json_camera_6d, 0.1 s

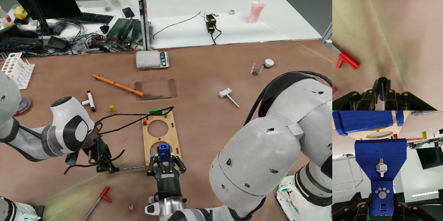R -10 146 778, -14 -77 62, -98 2 -20, 34. L -221 237 860, 30 75 60, -13 -59 80, 15. Camera 857, 0 -62 -79
{"right": {"position": [-0.010, 0.146, 0.778], "rotation": [-0.142, 0.640, 0.755, -0.980, 0.017, -0.199], "gripper": 0.034}, "left": {"position": [-0.221, 0.237, 0.860], "rotation": [-0.947, 0.312, 0.079, -0.127, -0.589, 0.798], "gripper": 0.015}}

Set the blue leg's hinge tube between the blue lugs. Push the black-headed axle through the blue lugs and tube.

{"right": {"position": [-0.009, 0.147, 0.779], "rotation": [-0.127, 0.639, 0.759, -0.984, 0.017, -0.179], "gripper": 0.000}, "left": {"position": [-0.223, 0.236, 0.862], "rotation": [-0.946, 0.314, 0.078, -0.130, -0.589, 0.797], "gripper": 0.000}}
